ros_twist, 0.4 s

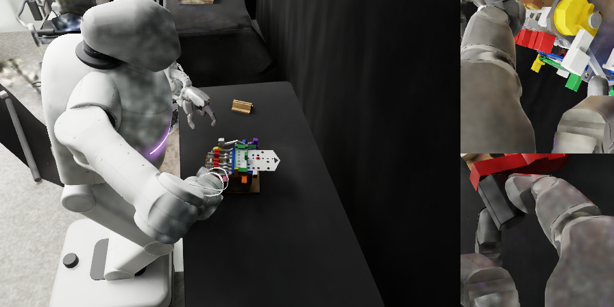R 258 -89 93, 38 82 -43, 86 -14 50, 14, tips -42 -84 194, -41 -105 195, -24 -78 97, -5 -82 91, 16 -87 80. L 269 208 131, 9 -63 -77, 98 -6 17, 67, tips -54 57 200, -52 136 200, -25 77 99, -5 79 94, 14 83 85. Camera 259 -829 1058, 8 68 -73, 99 -12 0

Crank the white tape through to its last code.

right_twist: {linear: {x: -0.008, y: 0.000, z: -0.049}, angular: {x: 0.00, y: 0.00, z: 0.00}}
right_gripper: {position: 0.000}
right_thumb: {thumb_x: 0.000, thumb_y: 0.000, thumb_z: 0.000}
right_index: {index_x: 0.000, index_y: 0.000, index_z: 0.000}
right_middle: {middle_x: 0.000, middle_y: 0.000, middle_z: 0.000}
right_ring: {ring_x: 0.000, ring_y: 0.000, ring_z: 0.000}
right_little: {little_x: 0.000, little_y: 0.000, little_z: 0.000}
left_twist: {linear: {x: 0.000, y: 0.000, z: 0.000}, angular: {x: 0.00, y: 0.00, z: 0.00}}
left_gripper: {position: 0.070}
left_thumb: {thumb_x: 0.000, thumb_y: 0.000, thumb_z: 0.000}
left_index: {index_x: 0.000, index_y: 0.000, index_z: 0.000}
left_middle: {middle_x: 0.000, middle_y: 0.000, middle_z: 0.000}
left_ring: {ring_x: 0.000, ring_y: 0.000, ring_z: 0.000}
left_little: {little_x: 0.000, little_y: 0.000, little_z: 0.000}
